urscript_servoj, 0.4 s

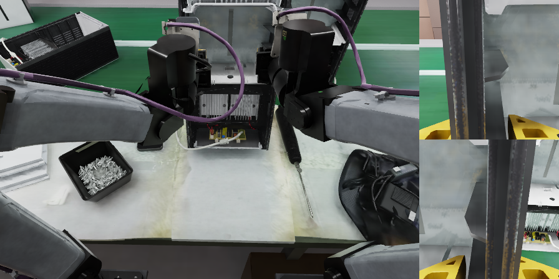R joints 22 75 45 20 21 1, 409 -128 263, 98 1 -17, 2 -100 4, 24. L joints -34 87 46 36 -33 -3, 417 56 255, 100 -2 -7, -2 -100 0, 24. Camera -90 -3 546, 66 2 -75, 2 -100 -1
servoj([0.3818, 1.3073, 0.7794, 0.3416, 0.3659, 0.0241]) # right
rq_move(188) # right
servoj([-0.5960, 1.5121, 0.8077, 0.6285, -0.5723, -0.0472]) # left
rq_move(189) # left

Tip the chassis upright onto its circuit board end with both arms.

servoj([0.4682, 1.3615, 0.4370, 0.9199, 0.4575, -0.0409]) # right
rq_move(255) # right
servoj([-0.6686, 1.5472, 0.5127, 1.0952, -0.6648, 0.1228]) # left
rq_move(255) # left
